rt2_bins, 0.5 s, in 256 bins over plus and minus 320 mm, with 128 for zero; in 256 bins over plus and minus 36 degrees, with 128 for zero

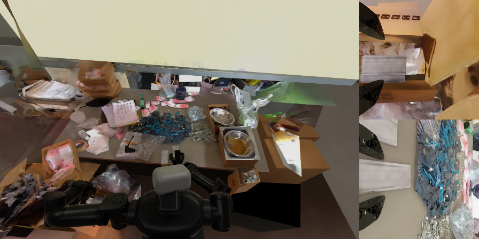R 526 -25 9, 82 7 -57, 9 -100 1, 73. L 154 658 -66, -15 24 -96, 94 -26 -21, 78. Camera -102 -27 1261, 64 -2 -77, 0 -100 2

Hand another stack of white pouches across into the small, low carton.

0 129 128 127 129 126 127 53 128 128 128 128 128 128 41
